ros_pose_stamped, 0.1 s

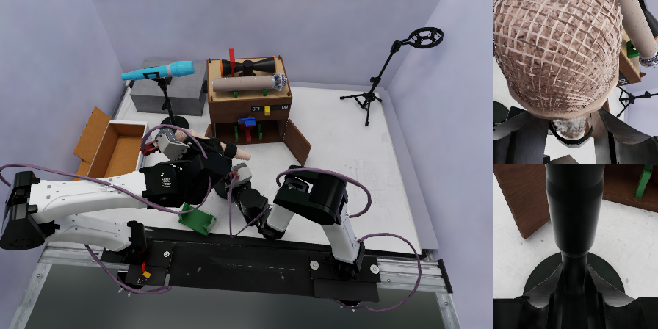R 254 58 56, 86 51 -10, 51 -86 0, 17. L 245 101 252, 97 12 -20, 23 -56 80, 33. Camera -188 -13 849, 53 2 -85, 7 -100 2
right_pose: {position: {x: 0.2543, y: 0.0577, z: 0.0558}, orientation: {x: -0.714, y: -0.195, z: -0.648, w: 0.180}}
right_gripper: {position: 0.0170}
left_pose: {position: {x: 0.2446, y: 0.1012, z: 0.2525}, orientation: {x: 0.666, y: 0.395, z: 0.580, w: 0.253}}
left_gripper: {position: 0.0334}

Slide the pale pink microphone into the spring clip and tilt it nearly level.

right_pose: {position: {x: 0.2521, y: 0.0558, z: 0.0463}, orientation: {x: -0.721, y: -0.211, z: -0.636, w: 0.175}}
right_gripper: {position: 0.0000}
left_pose: {position: {x: 0.2445, y: 0.0975, z: 0.2497}, orientation: {x: 0.675, y: 0.388, z: 0.577, w: 0.248}}
left_gripper: {position: 0.0000}
